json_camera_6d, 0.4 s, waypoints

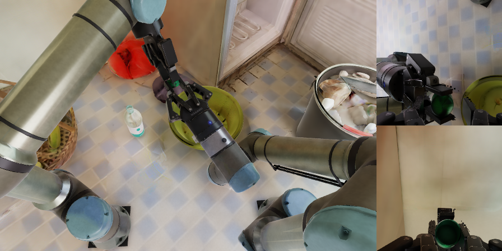R -40 -113 612, -59 -79 16, -79 52 -31, 32. L -48 -128 605, 37 82 44, -48 -24 84, 53. Camera 918, 0 -50 -86
{"right": {"position": [-0.040, -0.113, 0.612], "rotation": [-0.160, 0.308, 0.938, -0.795, 0.523, -0.308], "gripper": 0.032}, "left": {"position": [-0.048, -0.128, 0.605], "rotation": [-0.795, 0.524, -0.304, -0.481, -0.241, 0.843], "gripper": 0.053}}

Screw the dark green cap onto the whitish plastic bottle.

{"right": {"position": [-0.040, -0.112, 0.612], "rotation": [-0.160, 0.308, 0.938, -0.795, 0.523, -0.308], "gripper": 0.000}, "left": {"position": [-0.041, -0.111, 0.614], "rotation": [-0.796, 0.524, -0.303, -0.481, -0.241, 0.843], "gripper": 0.052}}
